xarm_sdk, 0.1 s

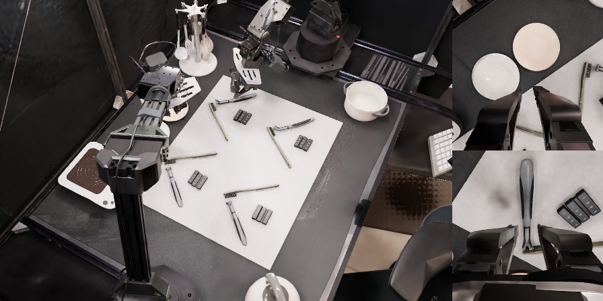R 139 -170 41, 16 19 -97, -69 73 3, 21. L 238 12 90, 22 -20 -95, -57 -82 5, 13. Camera -244 589 989, 27 -49 -83, -88 -48 0
right.set_servo_cartesian([138.8, -170.0, 41.3, 178.1, 14.4, -137.1])
right.set_gripper_position(322)
left.set_servo_cartesian([238.0, 12.5, 90.2, 177.2, -17.0, -34.1])
left.set_gripper_position(200)

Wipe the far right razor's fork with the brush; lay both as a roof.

right.set_servo_cartesian([138.7, -170.1, 41.2, 178.1, 14.4, -137.2])
right.set_gripper_position(330)
left.set_servo_cartesian([239.4, 15.6, 87.2, 177.5, -16.6, -33.7])
left.set_gripper_position(219)
